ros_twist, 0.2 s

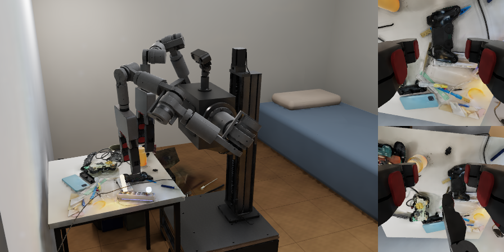R 371 -69 143, 6 6 -100, -12 99 5, 106. L 462 27 93, -6 -8 -99, -11 99 -8, 106. Base. Camera 706 1597 861, -31 -89 -34, -95 32 0

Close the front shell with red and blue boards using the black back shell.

right_twist: {linear: {x: 0.005, y: 0.035, z: -0.002}, angular: {x: -0.04, y: -0.03, z: 0.04}}
right_gripper: {position: 0.106}
left_twist: {linear: {x: 0.000, y: -0.003, z: -0.004}, angular: {x: 0.00, y: 0.00, z: 0.00}}
left_gripper: {position: 0.106}
cmd_vel: {linear: {x: 0.000, y: 0.000}, angular: {z: 0.00}}
